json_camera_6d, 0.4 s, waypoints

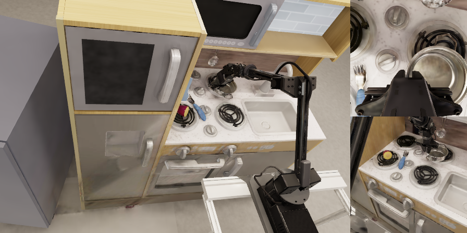R 162 -118 1054, -34 25 91, 91 -17 39, 11. Camera 767, 22 -59 -78
{"arm": {"position": [0.162, -0.118, 1.054], "rotation": [-0.255, -0.952, 0.170, 0.905, -0.173, 0.388], "gripper": 0.011}}

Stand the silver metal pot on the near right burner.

{"arm": {"position": [0.177, -0.080, 1.010], "rotation": [-0.219, -0.962, 0.162, 0.918, -0.146, 0.370], "gripper": 0.000}}
